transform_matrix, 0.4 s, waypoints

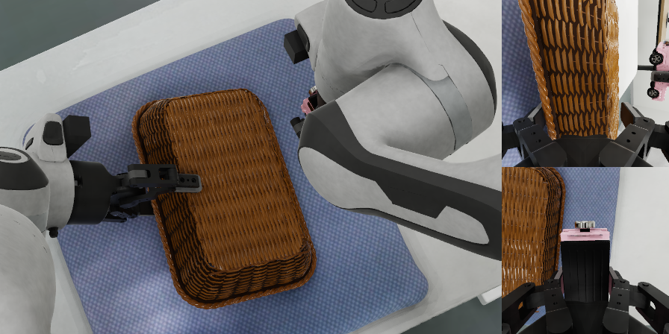R 391 -201 174, 0 0 -100, 1 -100 0, 47. L 422 9 116, -21 -80 -57, -16 -55 82, 85. Camera 112 51 1054, 31 -14 -94, -42 -91 0
right matrix: 1.000 0.009 0.004 0.391 0.009 -1.000 -0.002 -0.201 0.004 0.002 -1.000 0.174; gripper: 0.047
left matrix: 0.965 -0.161 -0.207 0.422 -0.262 -0.547 -0.795 0.009 0.015 0.822 -0.570 0.116; gripper: 0.085

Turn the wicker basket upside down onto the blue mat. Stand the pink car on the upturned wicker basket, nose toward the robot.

right matrix: 1.000 -0.001 -0.002 0.403 -0.001 -1.000 -0.004 -0.130 -0.002 0.004 -1.000 0.178; gripper: 0.007
left matrix: 0.966 -0.163 -0.198 0.436 -0.257 -0.611 -0.749 0.061 0.001 0.775 -0.632 0.106
